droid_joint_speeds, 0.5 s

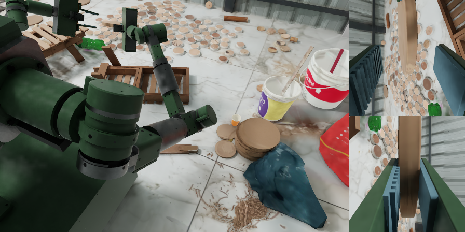R joints 146 -84 -133 -82 44 50 -76, 615 55 354, 62 70 -36, 42 9 90, 13. L joints -118 -77 144 -130 4 85 37, 553 154 388, 78 -37 -50, -55 -4 -84, 45. Camera -185 -581 910, 59 30 -75, 44 -90 0

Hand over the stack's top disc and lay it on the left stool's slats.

[0.00, 0.00, 0.00, 0.01, 0.00, 0.00, 0.00, 1.00, 0.13, -0.01, 0.01, 0.10, 0.20, -0.25, 0.01, 0.49]
